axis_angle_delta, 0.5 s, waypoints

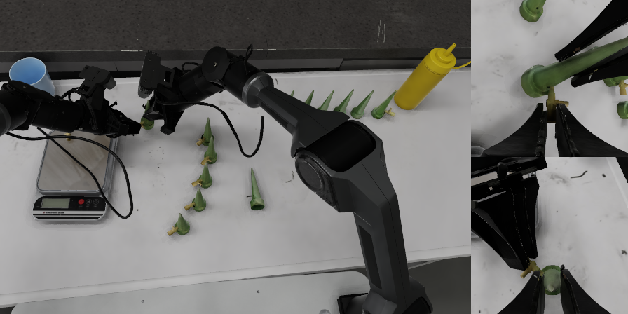R 423 96 90, 10 68 -72, 99 -12 2, 13. L 398 134 71, 20 -67 -71, -59 -66 46, 7. Camera 2 5 718, 44 -11 -89, -8 -99 9

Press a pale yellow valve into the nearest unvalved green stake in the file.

right position: 0.0 0.0 0.0; rotation: 0.36 0.46 -0.81 0.3; gripper: 0.0
left position: 0.5 0.0 -0.2; rotation: 0.41 -0.41 0.82 0.3; gripper: 0.0
